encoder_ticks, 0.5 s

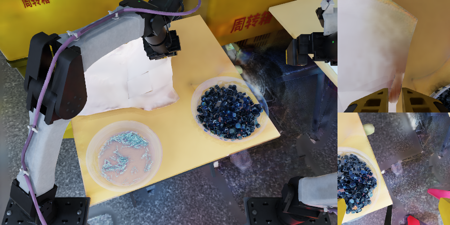R joints -11 79 83 -68 -5 -9, 314 -355 247, 45 0 -89, 0 -100 0, 92. L joints -36 129 116 -51 -2 -41, 447 -2 123, 39 -24 -89, 4 -96 27, 9. Camera -125 4 716, 52 -1 -86, 0 -100 1
1924,2949,2997,1276,1990,1941,92,1642,3515,3373,1469,2028,1586,9

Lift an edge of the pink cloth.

1924,2949,2997,1276,1990,1941,93,1589,3649,3457,1428,1917,1544,0
